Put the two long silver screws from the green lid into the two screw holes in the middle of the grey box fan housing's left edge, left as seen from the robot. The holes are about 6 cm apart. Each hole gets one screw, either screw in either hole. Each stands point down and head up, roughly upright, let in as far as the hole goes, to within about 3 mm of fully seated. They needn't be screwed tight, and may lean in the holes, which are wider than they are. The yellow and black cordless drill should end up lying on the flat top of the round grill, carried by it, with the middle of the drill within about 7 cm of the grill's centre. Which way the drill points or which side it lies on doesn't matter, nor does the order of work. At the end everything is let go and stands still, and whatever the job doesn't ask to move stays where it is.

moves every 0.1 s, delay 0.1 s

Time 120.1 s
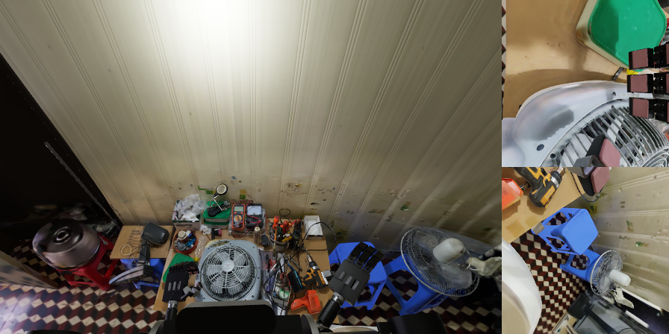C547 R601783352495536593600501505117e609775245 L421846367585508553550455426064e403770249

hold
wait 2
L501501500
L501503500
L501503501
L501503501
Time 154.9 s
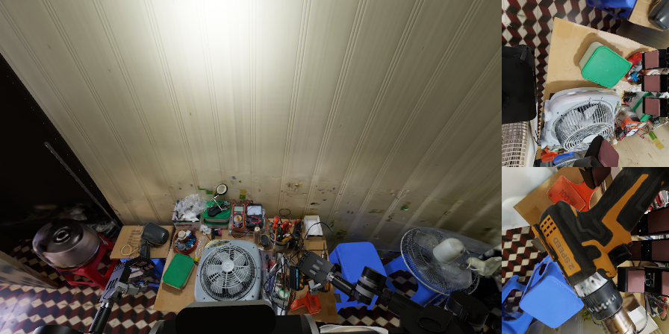C547 R569828361436574480515537592032e664747289 L372806353586485549527431433084e335758217

R481474495
R482482498e492509499
R485490500500499499500e490511498
R486494498
R486493499499499499500
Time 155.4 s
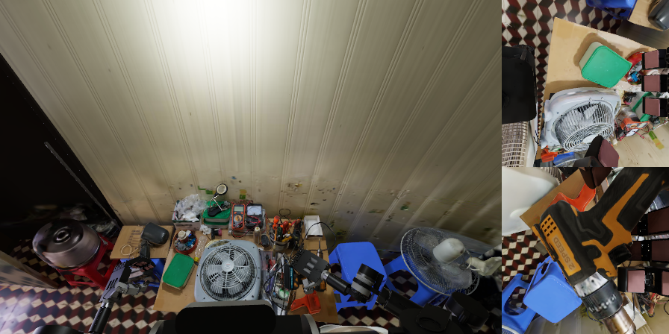C547 R562821359437575480515537592032e661749290 L372806353586485549527431433084e335758217

R486493499
R486493500500499498500e487512499
R487496501e485514498
R484498500499500500500
R485498502499499499500
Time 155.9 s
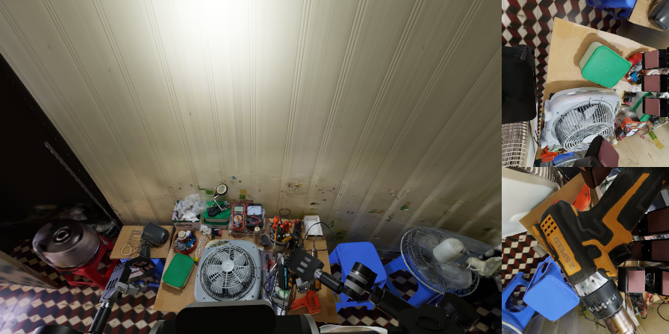C547 R555819359440577478515538591032e655754292 L372806353586485549527431433084e335758217

R485497502
R486498502500500499500e483513500
R485498502499500498500e481514498
R490499499
R490498501
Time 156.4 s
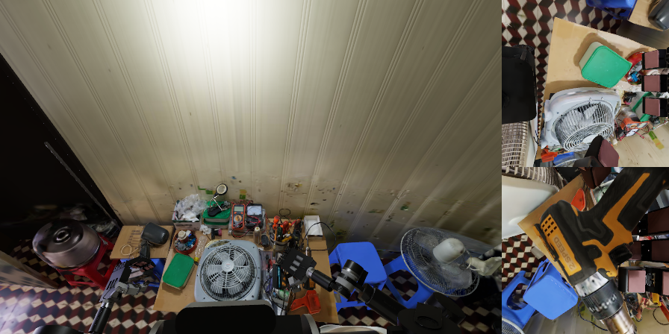C547 R548818360442578477515538591032e647758294 L372806353586485549527431433084e335758217

R488499502500499499500
R485499502
R485499502500499499500e483509502
R485499502e482509502
R484499501499500499500
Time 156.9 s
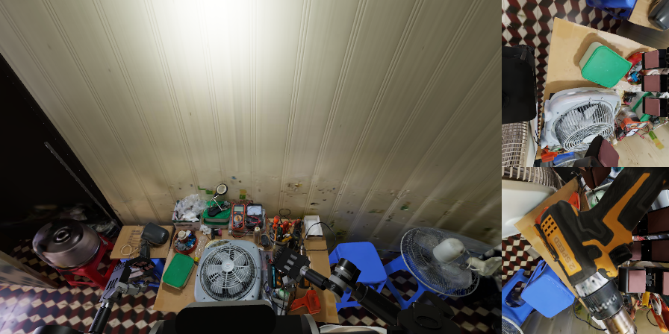C547 R541818360444579476515538591032e641761296 L372806353586485549527431433084e335758217

R491499501
R491498501
R488499502499499499500
R485499502
R485498502500499499500e482507503
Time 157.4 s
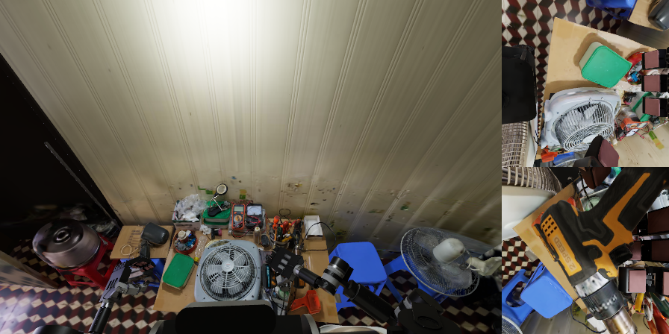C547 R535818361446580474515539591032e634763299 L372806353586485549527431433084e335758217

R486499501e482507502
R485499501499500499500
R491499501
R490498501
R488499502500500499500
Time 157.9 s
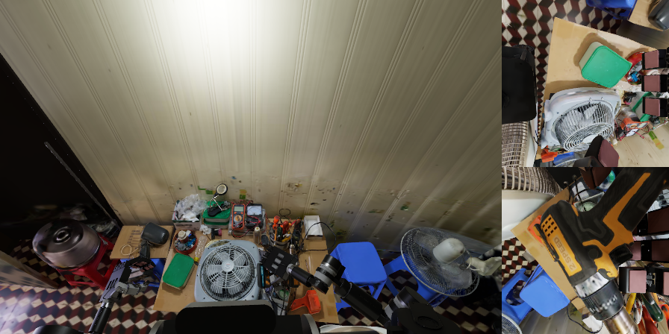C547 R529817361448581473515539591032e626765302 L372806353586485549527431433084e335758217

R485499502499499499500
R485498502
R486498502500499499500
R486499502500499498500
R491499501
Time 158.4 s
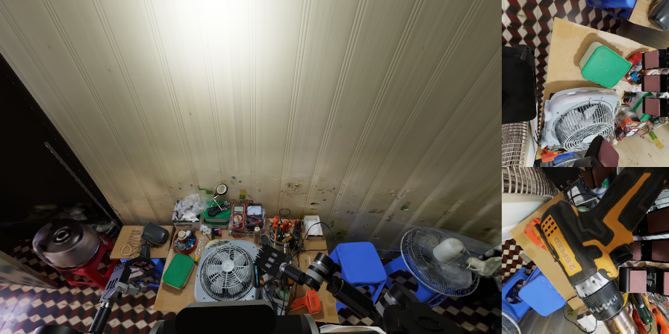C547 R522817362451582472515540591032e619766304 L372806353586485549527431433084e335758217

R490499501e487503500
R487499502499500499500e483503501
R485499501
R485498502500499499500
R486499502500499498500
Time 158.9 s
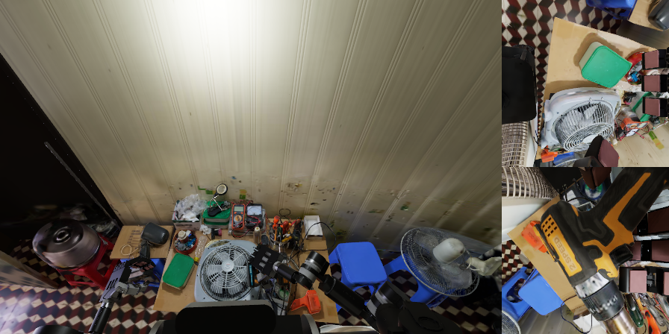C547 R516816363452583471515540590032e612767306 L372806353586485549527431433084e335758217

R485498502
R491499501
R491499501499499499500
R488499502
R485498502500499499500
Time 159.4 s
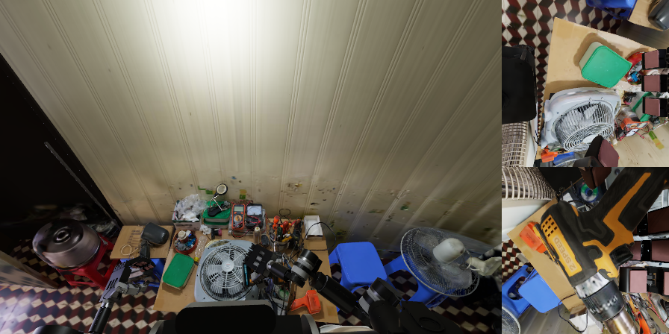C547 R510816364454584470515541590032e604766309 L372806353586485549527431433084e335758217

R486499502
R485499502499500499500e481500501
R485499502499500498500e480500501
R490499500
R491499501
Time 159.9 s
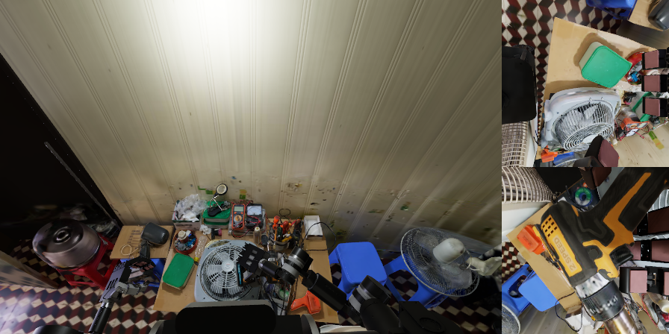C547 R503816364457585469516541590032e596765310 L372806353586485549527431433084e335758217

R488500502500499499500
R486500502
R486499503
R485499503499500499500
R488499502
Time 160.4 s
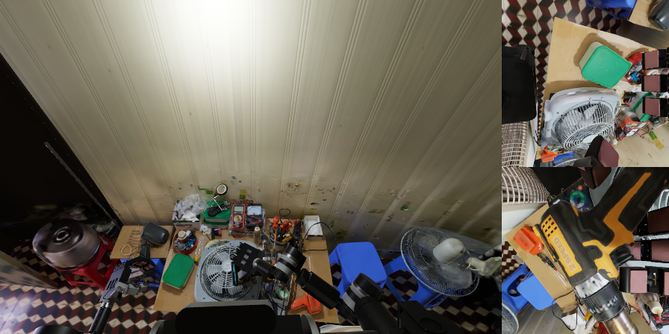C547 R496816365458585468516541590032e590764312 L372806353586485549527431433084e335758217

R488500502
R487501502500499499500
R486500502
R486499503e483498497
R487500502e484499496
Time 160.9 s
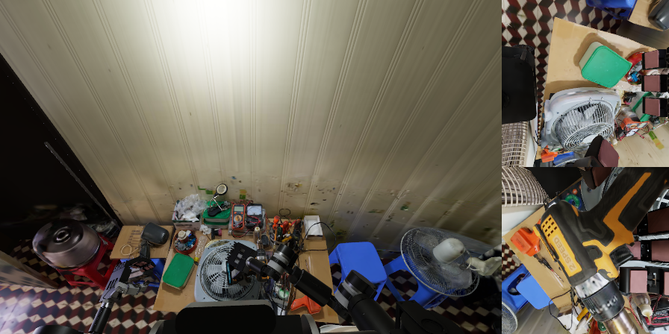C547 R490816367460586468516541590032e582762314 L372806353586485549527431433084e335758217

R486501501
R486500503500500499500
R486500503
R486500503499499499500
R487500502
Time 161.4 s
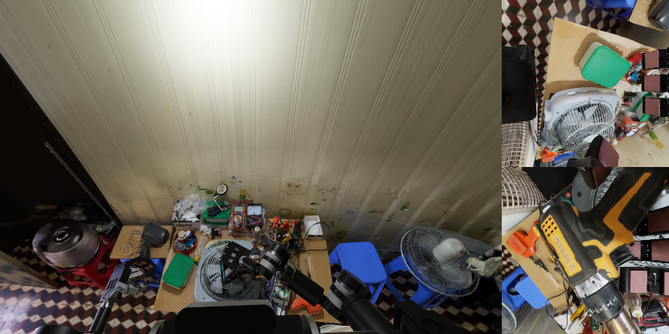C547 R483817368461586467516542589032e574760313 L372806353586485549527431433084e335758217

R487500503
R486501503
R486500503
R486500503
R487500502500499499500
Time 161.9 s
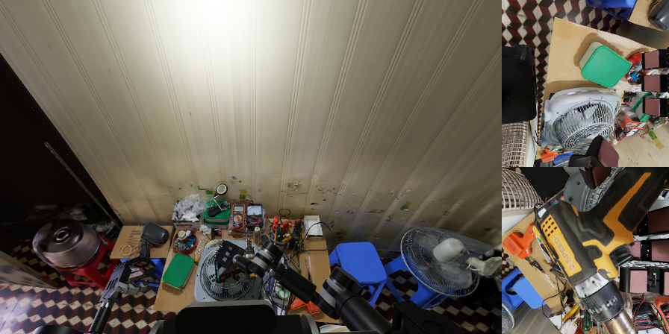C547 R476817369461586467516542589032e567756315 L372806353586485549527431433084e335758217

R487501502
R487501503
R488501502e484495496
R489501502e484495495
R489501501499500499500
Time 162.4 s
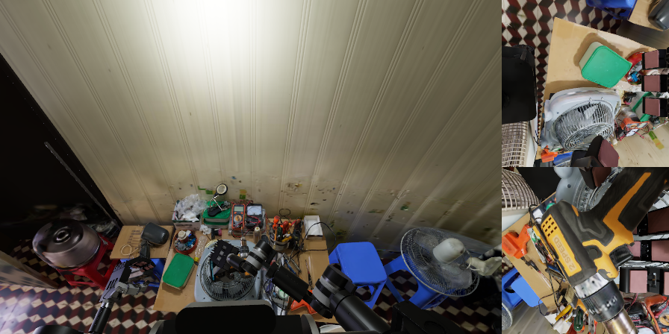C547 R470818370462586466515542589032e560753314 L372806353586485549527431433084e335758217

R491501502
R494500501
R497503500
R497505500
R498505500
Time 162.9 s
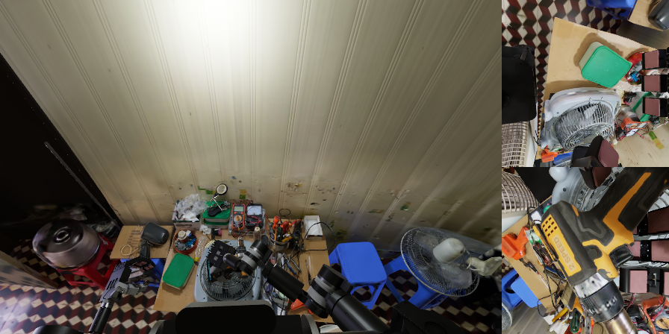C547 R467819371463586466516542589032e556751314 L372806353586485549527431433084e335758217

R498505500
R498505500
R498504500
R499503500
R499503500
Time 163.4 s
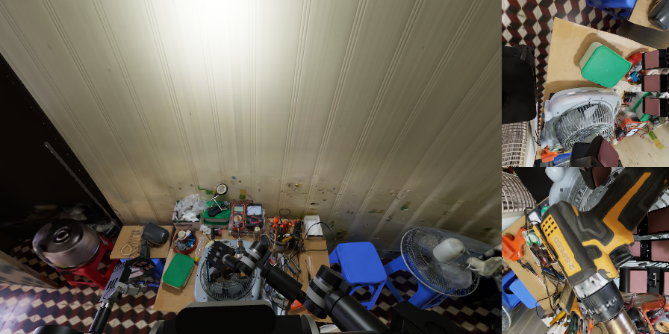C547 R466821371463586466516542589032e555751313 L372806353586485549527431433084e335758217

R499503500
R500503500
R500503500
R500503500
R500502500
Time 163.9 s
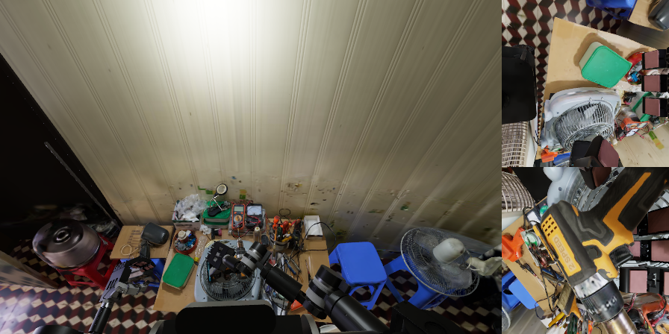C547 R466823371463586466516542589032e555751313 L372806353586485549527431433084e335758217

R499502499
R499502499e497502495
R500502500
R499503499
R499502500
